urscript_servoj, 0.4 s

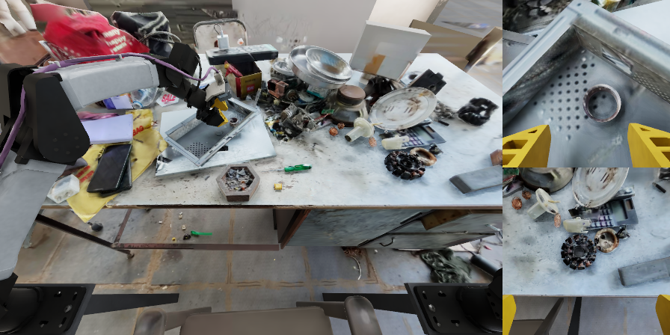R joints -13 77 99 -82 -7 -12, 280 -478 312, 51 0 -86, 1 -100 0, 93. L joints -25 153 137 -43 35 53, 521 87 49, 15 -70 -70, -99 -9 -13, 50. Camera 23 -3 440, 58 0 -82, 0 -100 0
servoj([-0.2320, 1.3466, 1.7222, -1.4323, -0.1215, -0.2146]) # right
rq_move(0) # right
servoj([-0.4284, 2.6687, 2.3959, -0.7458, 0.6090, 0.9270]) # left
rq_move(117) # left

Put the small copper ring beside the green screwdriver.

servoj([-0.4485, 2.6913, 2.3779, -0.6764, 0.6337, 0.9154]) # left
rq_move(115) # left
